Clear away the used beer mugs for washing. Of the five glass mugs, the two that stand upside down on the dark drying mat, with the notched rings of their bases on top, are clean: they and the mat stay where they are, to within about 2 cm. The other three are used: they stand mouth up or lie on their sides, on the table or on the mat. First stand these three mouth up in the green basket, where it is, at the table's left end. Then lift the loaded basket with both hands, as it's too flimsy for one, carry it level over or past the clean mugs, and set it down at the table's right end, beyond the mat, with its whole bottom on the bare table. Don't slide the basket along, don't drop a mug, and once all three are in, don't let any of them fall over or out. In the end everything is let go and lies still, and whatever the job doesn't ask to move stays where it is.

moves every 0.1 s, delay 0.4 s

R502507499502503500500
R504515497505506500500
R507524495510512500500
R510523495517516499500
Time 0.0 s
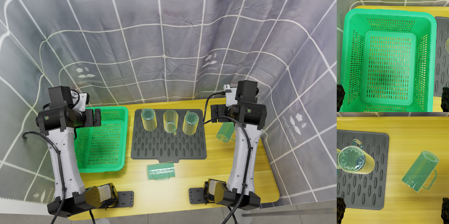C561 R553672339497587549600501505094 L414675336498589546600500506094

R514521498521519497500
R517520503523521496500
R519519507524522495500
R518520508524522494500
R518518508524522493500
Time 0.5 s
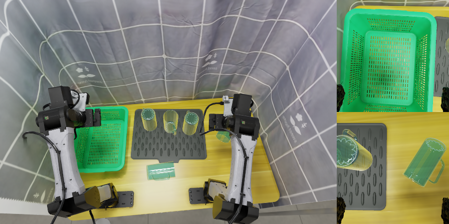C561 R553686334500587550600503496094 L414675336498589546600500506094

R519517508524522493500
R522516510524523492500
R522515511524523492500
R519501512521518494500
R518497514520517494500
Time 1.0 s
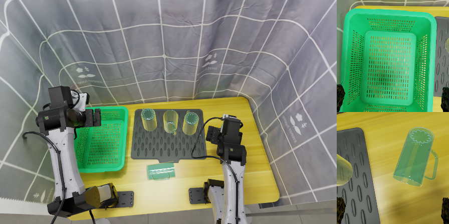C561 R557704330517577562596500473094 L414675336498589546600500506094

R518494516520516494500
R515501513517514494500
R513497511514511496500
R512491513513508497500
R510490514511506498500
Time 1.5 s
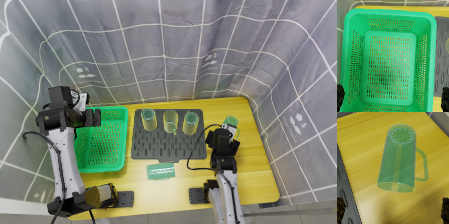C561 R562716331536565567589497455094 L414675336498589546600500506094

R509495512508504498500
R509496511507504498500
R509496510507504498500
R508496510506503498500
R508496509506502498500
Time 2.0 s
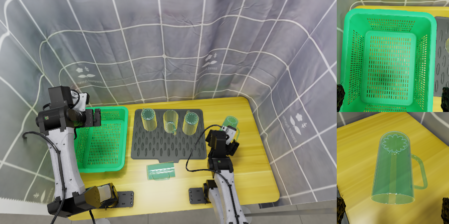C561 R564719333543557570586499449094 L414675336498589546600500506094

R508495508505502499500
R506494507505501499500
R503492506505500499500
R501492506505499498500
R501493505504499498500
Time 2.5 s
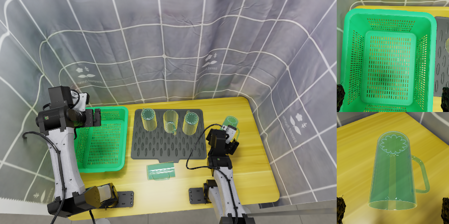C561 R566722335545557569584499446094 L414675336498589546600500506094

R501493504503499498500
R501494503503500499500
R501495502
R500497501
R500498501
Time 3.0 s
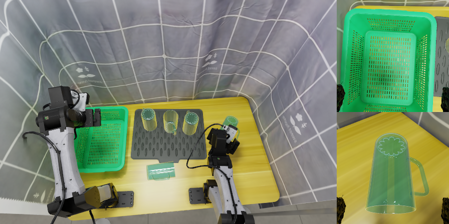C561 R567722336546555570584499446094 L414675336498589546600500506094

hold
hold
hold
R503505503
R506511507
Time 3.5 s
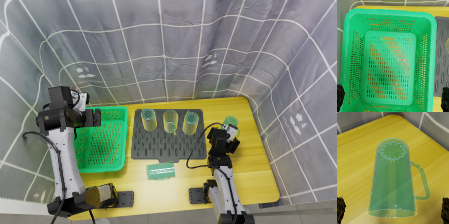C561 R567721337546553571584500446094 L414675336498589546600500506094

R510521515
R512529521
R513530527
R513525531505497500500
R511515533508496499500
R509511532509496499500
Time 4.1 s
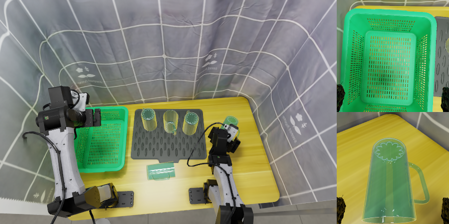C561 R570725339548554569583499444094 L414675336498589546600500506094

R506504526509496499500
R504500521508497499500
R502494516507497500500
R500494511505498500500
R500496508503498500500
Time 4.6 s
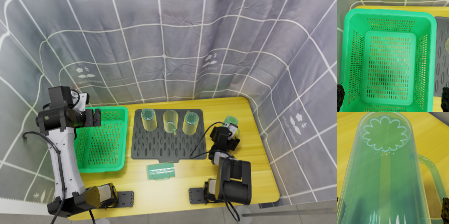C561 R576741346547558567583497444094 L414675336498589546600500506094

R499498506
R499500505500499501460
R499501504500499501460
R499501504500499501470
R499501504500499501473
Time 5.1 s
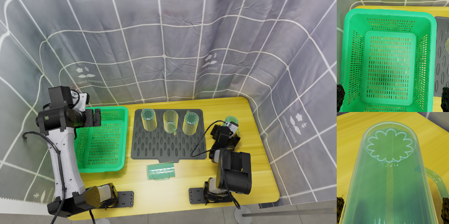C561 R577740350547553571583500445094 L414675336498589546600500506094

R499501503500499501473
R500501501500500501473
R500495500
R500489500
R499482499499503504490
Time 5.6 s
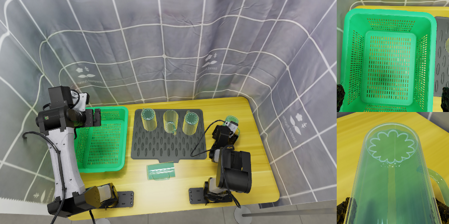C561 R577740351546553571584500445072 L414675336498589546600500506094

R499475498498506507490
R499475498498511513490
R499483495496514517490
R498494490494517521490
R497500485492519522490
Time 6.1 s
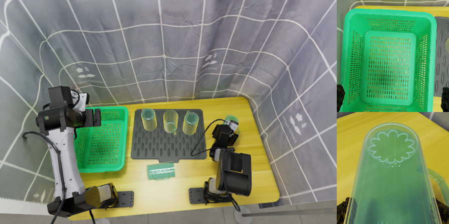C561 R576738351545555571584501446072 L414675336498589546600500506094

R497498485493519523490
R497494487494520523490
R496493487494519523490
R495494486494519523490
R495498484493519523490
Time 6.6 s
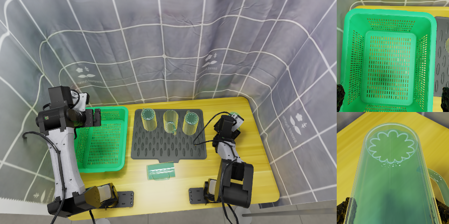C561 R576731353543566562573515433072 L414675336498589546600500506094

R494501483491519524490
R493502484491519524490
R492501484491519524490
R491500483491519524490
R490499483491519524490
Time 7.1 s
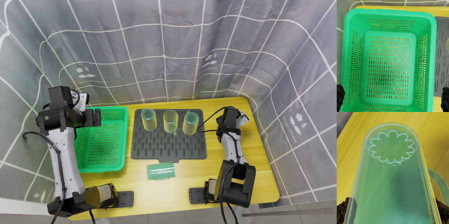C561 R575726353535578552551530420072 L414675336498589546600500506094

R489499483491519524490
R488499482490518524490
R487499482490518525490
R487498482490518525490
R486498481490518525490
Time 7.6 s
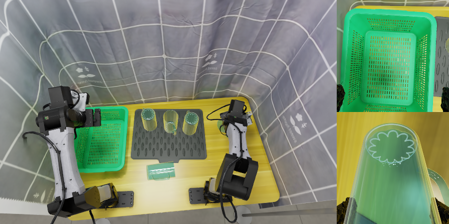C561 R574724353522588542524537410072 L414675336498589546600500506094

R484498481490518525490
R483498481490517526490
R482497481490517526490
R482497481490517526490
R480496482490517526490
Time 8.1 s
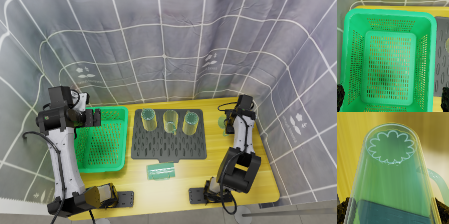C561 R573722352505594535494535407072 L414675336498589546600500506094

R479498481490517527490
R478498482489517528490
R478500482489517528490
R478501483489517528490
R479503483491514523490
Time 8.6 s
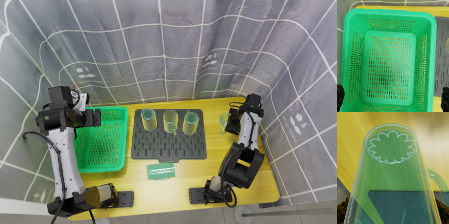C561 R572720351487594532467527409072 L414675336498589546600500506094

R480505484491510519490
R480507484492507516490
R480512483491506515490
R482513482491505513490
R484510484492504511490
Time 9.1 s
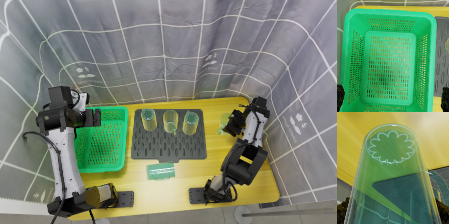C561 R570720350471590533446513417072 L414675336498589546600500506094

R486507486493503509490
R488505487494503508490
R488505487494502507490
R488505486494502507490
R488505487494502506490
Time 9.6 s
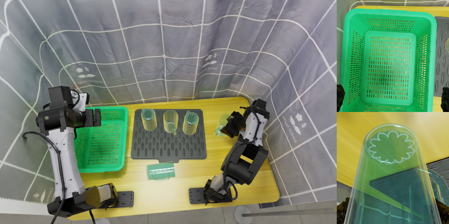C561 R567722349465588533442507419072 L414675336498589546600500506094

R490504488494502506490
R492501491496501504490
R494500492496500503490
R495500493497500502490
R497500495
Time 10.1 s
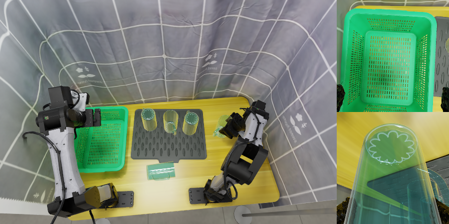C561 R566723347462587532440503420072 L414675336498589546600500506094

R498500497
R499499498
hold
hold
hold
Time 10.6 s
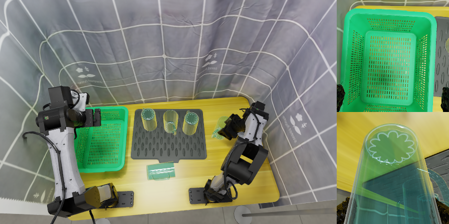C561 R565724346460587529439499420072 L414675336498589546600500506094

hold
R500503500500500500490
R501508500
R501513501499500500490
R502516503
R504517506
R505518508
R506516509
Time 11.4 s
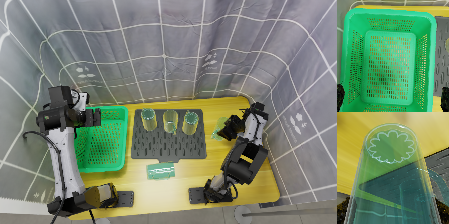C561 R564725344459587527439496421072 L414675336498589546600500506094

R506513510
R506510510503500499490
R506508509
R505508509502500499519 L506503496501503501500
R505508508502500499519 L513505493501506501500
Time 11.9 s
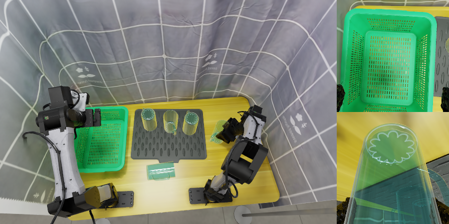C561 R563729343458587526439494421072 L414675336498589546600500506094

R508501506501500498516 L523509487502511503500
R510496504 L531506484506516504500
R514481501 L535505482508519505500
R518466498 L534504483508519506500
R514470497 L523501491507514505500
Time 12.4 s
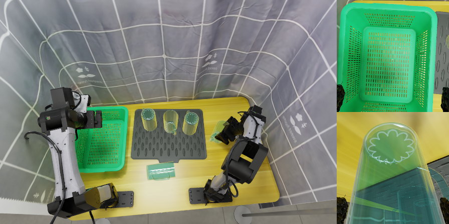C561 R563730343458587527439495421090 L416678334499590543600499504094

R510467491500495497500 L520503493506512505500
R507464486500493496500 L520505492506512504500
R508463487501493495500 L521505491505512504500
R506470488503488490500 L524504488505514504500
R502479488503483485500 L527505488506515505500
